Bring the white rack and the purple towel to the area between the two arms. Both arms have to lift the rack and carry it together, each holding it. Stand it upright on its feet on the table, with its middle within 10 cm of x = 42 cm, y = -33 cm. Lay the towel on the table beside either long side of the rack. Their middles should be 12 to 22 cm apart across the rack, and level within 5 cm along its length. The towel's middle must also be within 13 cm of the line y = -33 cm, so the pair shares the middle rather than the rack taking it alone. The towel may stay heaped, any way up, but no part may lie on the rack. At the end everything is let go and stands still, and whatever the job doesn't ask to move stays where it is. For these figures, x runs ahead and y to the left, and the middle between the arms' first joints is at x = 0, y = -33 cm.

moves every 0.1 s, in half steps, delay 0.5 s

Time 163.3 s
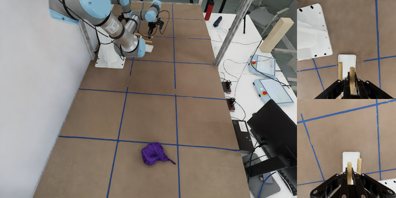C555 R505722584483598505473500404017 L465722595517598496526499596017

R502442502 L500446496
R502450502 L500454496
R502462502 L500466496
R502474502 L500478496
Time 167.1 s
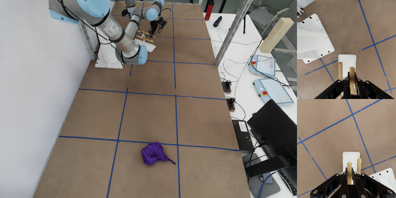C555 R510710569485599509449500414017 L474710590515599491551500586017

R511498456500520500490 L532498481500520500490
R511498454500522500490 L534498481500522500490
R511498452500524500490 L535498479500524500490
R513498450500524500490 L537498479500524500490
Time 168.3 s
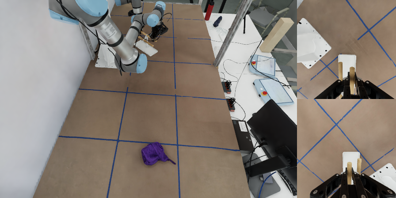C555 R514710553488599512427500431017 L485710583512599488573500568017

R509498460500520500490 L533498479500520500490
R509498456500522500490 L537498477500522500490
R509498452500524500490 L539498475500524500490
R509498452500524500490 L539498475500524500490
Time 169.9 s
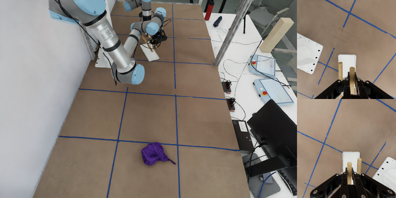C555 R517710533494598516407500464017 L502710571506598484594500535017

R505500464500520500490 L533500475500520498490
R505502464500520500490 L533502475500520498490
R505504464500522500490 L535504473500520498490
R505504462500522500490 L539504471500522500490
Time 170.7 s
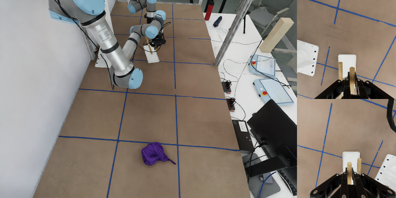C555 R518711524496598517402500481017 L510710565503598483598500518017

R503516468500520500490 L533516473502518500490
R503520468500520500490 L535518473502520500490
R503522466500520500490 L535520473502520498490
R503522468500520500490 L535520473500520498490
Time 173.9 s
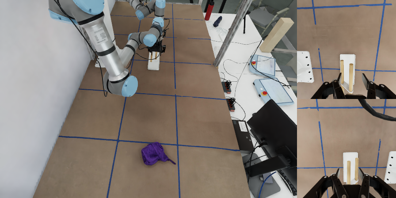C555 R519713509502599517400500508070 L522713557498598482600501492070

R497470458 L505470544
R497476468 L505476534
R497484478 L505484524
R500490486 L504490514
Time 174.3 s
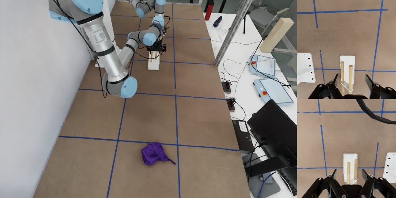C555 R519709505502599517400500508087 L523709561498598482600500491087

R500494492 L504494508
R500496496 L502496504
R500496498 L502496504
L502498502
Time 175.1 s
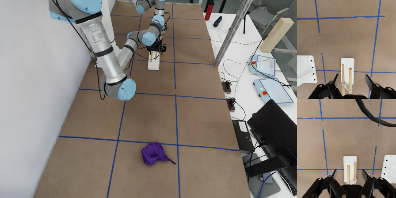C555 R518706500502599517400500508087 L523706566499598482600500491087

hold
R502502498
R510506488500496500500
R521512473498494498500
R535520453496488498500
R550528431494484496500
R564536406492480494500
R577540384490474494500
R586546360488470494500
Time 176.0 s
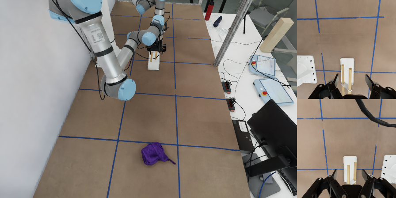C555 R519706499502599517400500507087 L524706566499598482600500492087

R594548338486466494500
R597550315486464494500
R599550293486460494500
R598550271486458496500
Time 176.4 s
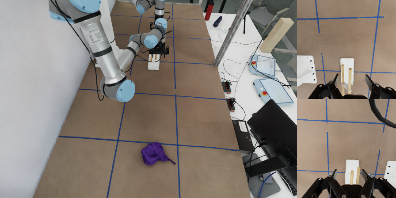C555 R525709490502599514400502500087 L524706566499598482600500492087

R594548251486456496500
R569536304488466498500
R561534292488466498500
R554532277490464500500
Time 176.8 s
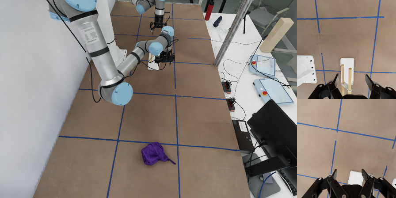C555 R537715471503600509401504486087 L524706566499598482600500492087

R549534247490460500500
R537526295492468500500
R526524277492466502500
R516524264492464502500
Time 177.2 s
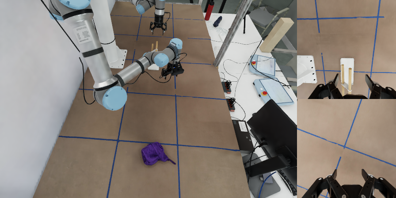C555 R547720444503600504405505469087 L524706566499598482600500492087

R503524236492460504500
R499518288494468502500
R486518278496466502500
R474516273498466504500
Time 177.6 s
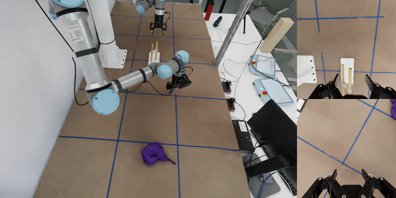C555 R553723417503600501411503455087 L524706566499598482600500492087

R462516255498462504500
R447516243498460504500
R453514301500470502500
R443514307500470502500
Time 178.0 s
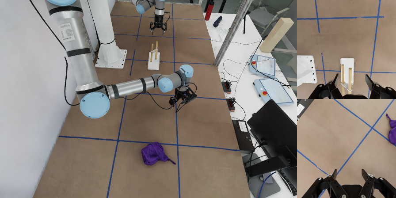C555 R553726389502600498418500442087 L524706566499598482600500492087

R435514314502472502500
R425514310502470502500
R417514312502470502500
R413514322502470502500
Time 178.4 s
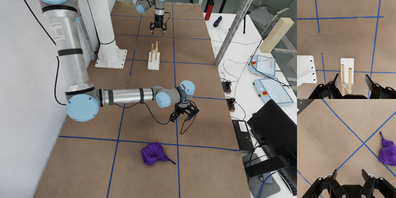C555 R549727361501600497428499430087 L524706566499598482600500492087

R414514340502472502500
R418514362502476500500
R427514388502480500500
R440512412502484500500
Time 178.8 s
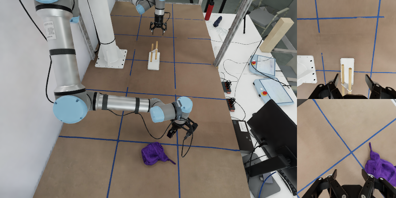C555 R542729339500600498437499422087 L524706566499598482600500492087

R456508437502488500500
R471506461502494500500
R483504476
R490504488
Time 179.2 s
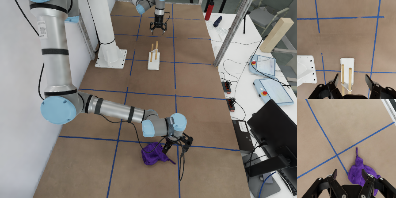C555 R532730320500600499446499416087 L524706566499598482600500492087

R494502494
R496502496
hold
hold
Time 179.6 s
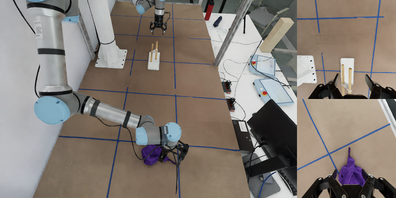C555 R527731313500600500450500413087 L524706566499598482600500492087

hold
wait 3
R500512500
R500524500500498500500
R500536500
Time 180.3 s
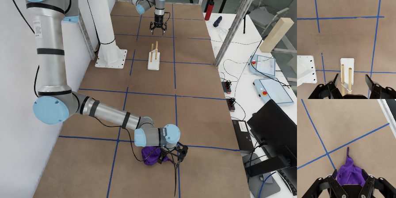C555 R526731312500600500450500413087 L524706566499598482600500492087

R502544502500496500500
R502546502
R502542502
R502542502
R502544502
R504546504
R504548504
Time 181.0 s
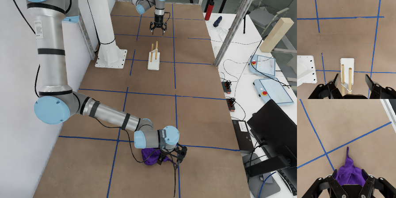C555 R526736312500600500451500413087 L524706566499598482600500492087

R504548504
R502546504
R502546502
R502540502
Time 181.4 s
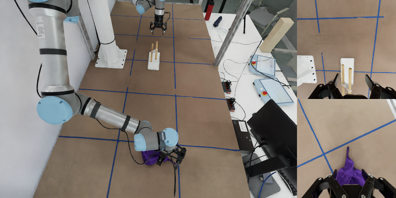C555 R525741312500600500451500413087 L524706566499598482600500492087

R502534502
R504524502500498500460
R504514504500498500460
R504508504500498500460
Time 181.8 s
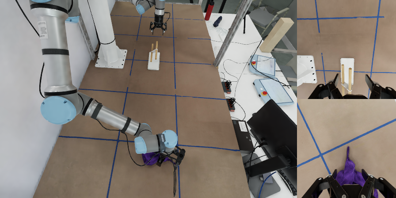C555 R526747312500600500451500413087 L524706566499598482600500492087

R504504504
R502502504500500500460
R502502504500500500460
R502502502500500500460
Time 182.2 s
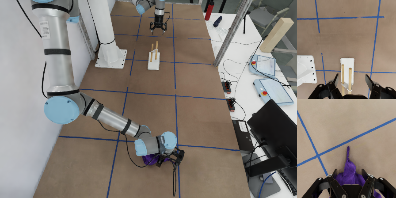C555 R526750312500600500451500413087 L524706566499598482600500492087

R502500502500500500460
R502500502500500500460
hold
hold
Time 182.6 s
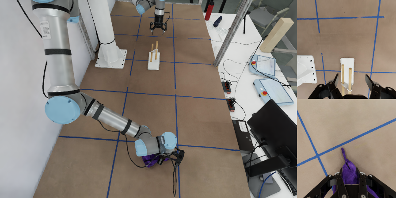C555 R526751312500600500452500412050 L524706566499598482600500492087

hold
hold
R500488502
R502476502
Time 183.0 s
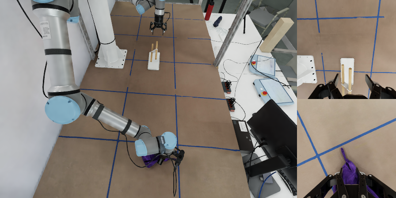C555 R526751312500600500452500413050 L524706566499598482600500492087

R502464502
R500456500
R500452500
R500450500
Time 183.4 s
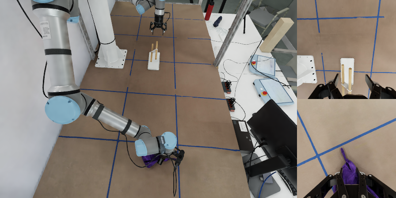C555 R526751312500600500452500413050 L524706566499598482600500492087

R500450500
R500448500
R500448500
R500448500
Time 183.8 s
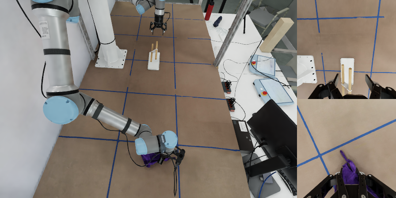C555 R526747312500600500452500412048 L524706566499598482600500492087

R500448500
R498448500
R498448500
R498448500
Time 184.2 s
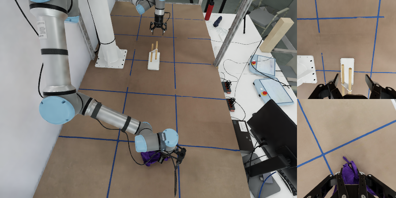C555 R526741312500600500452500412048 L524706566499598482600500492087

R500448500
R500448500
R500460500
R500472500
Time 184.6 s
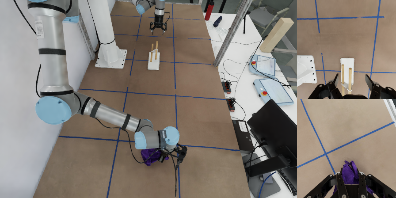C555 R526735312500600500452500412048 L524706566499598482600500492087

R500484500
R500492500
R500496500
hold
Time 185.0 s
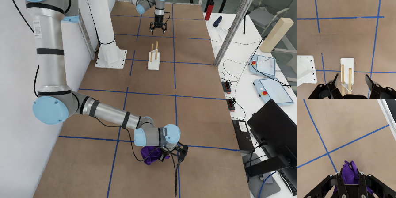C555 R526729312500600500452500412048 L524706566499598482600500492087

hold
hold
hold
R502502504
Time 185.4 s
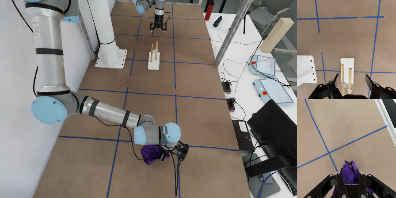C555 R526727312500600500452500412048 L524706566499598482600500492087

R508502510498502502490
R521504519498506502490
R535504535498510502490
R553502553496514502490
R570502568496518502490
R582502586496522502490
R595504606494526502490
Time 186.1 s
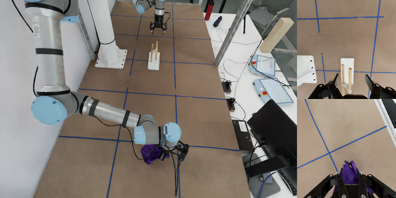C555 R526727312500600500451500413048 L524706566499598482600500492087

R603506625494530500490
R612508645494534500490
R616508665494538500490
R619510683494542500490
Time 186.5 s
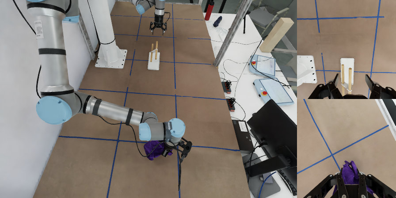C555 R533727318499600499446499416048 L524706566499598482600500492087

R617512703494544498490
R614514721494546498490
R608516739494548498490
R581512688496536498490
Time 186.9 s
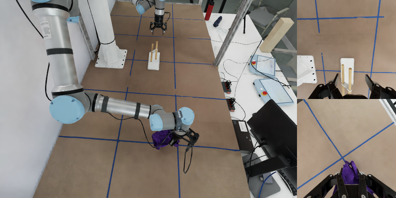C555 R545728333499600497435496424048 L524706566499598482600500492087

R573512700496538498490
R566512714498538496490
R564514744498544496490
R549510699498534496490
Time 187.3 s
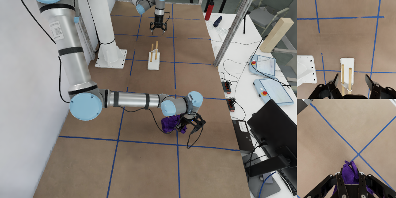C555 R559729357498600494422495438048 L524706566499598482600500492087

R542510717500538496490
R534510731500540496490
R527510759500544496490
R517508710500536496490
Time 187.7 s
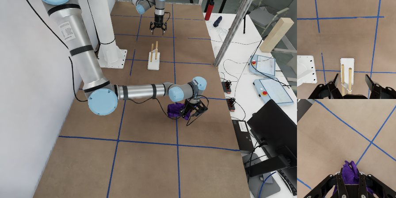C555 R568731382498600493413495452048 L524706566499598482600500492087

R510506724500538496490
R500504734502540496490
R491500756502542496490
R489498706502534496490
